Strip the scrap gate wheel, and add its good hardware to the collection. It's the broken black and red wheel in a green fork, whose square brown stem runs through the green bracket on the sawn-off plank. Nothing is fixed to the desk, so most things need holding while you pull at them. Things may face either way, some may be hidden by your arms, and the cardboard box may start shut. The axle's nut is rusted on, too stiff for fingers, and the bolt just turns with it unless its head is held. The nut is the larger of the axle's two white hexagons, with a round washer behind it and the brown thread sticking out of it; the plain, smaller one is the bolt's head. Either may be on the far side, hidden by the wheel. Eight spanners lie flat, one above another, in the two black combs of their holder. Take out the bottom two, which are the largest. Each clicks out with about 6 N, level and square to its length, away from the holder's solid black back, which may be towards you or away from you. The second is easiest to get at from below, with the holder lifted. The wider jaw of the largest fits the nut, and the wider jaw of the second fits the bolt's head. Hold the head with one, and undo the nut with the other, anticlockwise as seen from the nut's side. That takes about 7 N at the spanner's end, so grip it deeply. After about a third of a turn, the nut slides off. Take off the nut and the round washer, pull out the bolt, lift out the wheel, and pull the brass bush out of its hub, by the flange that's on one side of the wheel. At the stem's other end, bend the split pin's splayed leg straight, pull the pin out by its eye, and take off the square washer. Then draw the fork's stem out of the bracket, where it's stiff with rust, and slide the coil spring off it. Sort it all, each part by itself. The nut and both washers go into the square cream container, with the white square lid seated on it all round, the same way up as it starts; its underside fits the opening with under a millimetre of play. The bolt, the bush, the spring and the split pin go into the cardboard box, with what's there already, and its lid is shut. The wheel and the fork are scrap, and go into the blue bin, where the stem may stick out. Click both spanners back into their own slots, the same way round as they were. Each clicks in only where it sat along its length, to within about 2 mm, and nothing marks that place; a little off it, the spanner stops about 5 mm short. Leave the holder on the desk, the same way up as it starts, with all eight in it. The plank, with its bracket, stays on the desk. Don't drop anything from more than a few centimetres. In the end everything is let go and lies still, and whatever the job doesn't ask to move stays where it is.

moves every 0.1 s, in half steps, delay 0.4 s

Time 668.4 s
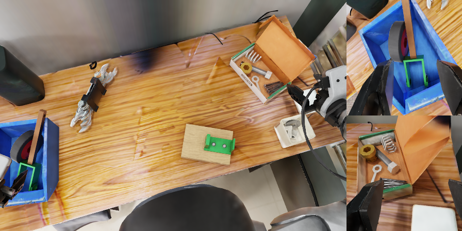C572 R578655324465550579592505538070e588600255 L420643271504579562589524463046e437592200

R506496502
R506496502
R506496502
R506496502
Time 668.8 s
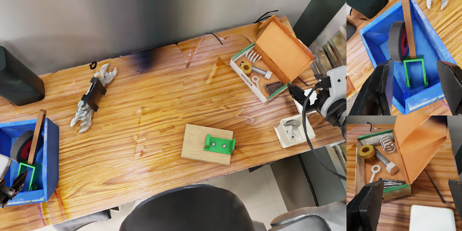C572 R579655325465549579592506538070e588601255 L420643271504579562589524463046e437592200

R506496502
R506496502
R506496502
R506498502
R504498501
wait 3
R495502509
R490502520499498502500
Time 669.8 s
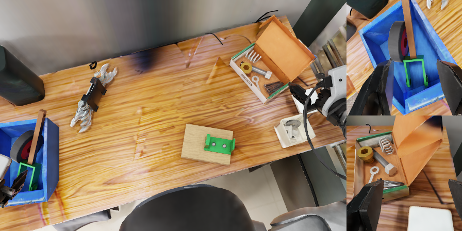C572 R579654325465549580593505537070e588601255 L420643271504579562589524463046e437592200

R486504529498496499500
R489504526
R484504521
R478502519
R472500519496496499500
R478500513
